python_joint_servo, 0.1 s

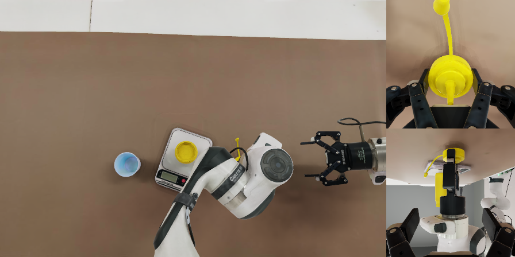R joints -15 7 -6 -126 59 89 41, 474 -327 162, -7 92 -38, -100 -7 0, 87. L joints -75 45 28 -73 -21 116 -56, 457 -182 26, 0 -1 -100, 22 -98 1, 63. Camera 458 2 872, 14 -2 -99, 1 -100 2
right.servo_j([-0.256, 0.125, -0.102, -2.198, 1.031, 1.545, 0.717])
right.gripper.move(0.087)
left.servo_j([-1.311, 0.788, 0.487, -1.282, -0.361, 2.018, -0.972])
left.gripper.move(0.063)

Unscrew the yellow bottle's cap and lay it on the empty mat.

right.servo_j([-0.257, 0.127, -0.104, -2.197, 1.028, 1.541, 0.717])
right.gripper.move(0.088)
left.servo_j([-1.309, 0.818, 0.490, -1.273, -0.360, 2.031, -0.996])
left.gripper.move(0.022)
